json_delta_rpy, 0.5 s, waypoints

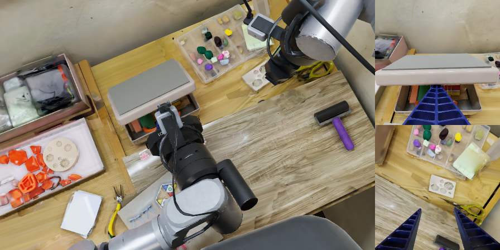R 428 -278 117, 17 12 -98, 58 -82 0, 60. L 420 4 115, 89 13 -43, 14 -99 -1, 0. Camera 181 19 957, 21 -7 -97, -32 -95 0

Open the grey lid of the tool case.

{"right": {"position": {"x": -0.1, "y": 0.2, "z": 0.0}, "rotation": {"roll": 0.0, "pitch": 0.1, "yaw": 0.1}}, "left": {"position": {"x": 67.4, "y": 9.7, "z": 43.3}, "rotation": {"roll": -0.7, "pitch": -0.2, "yaw": 0.3}}}
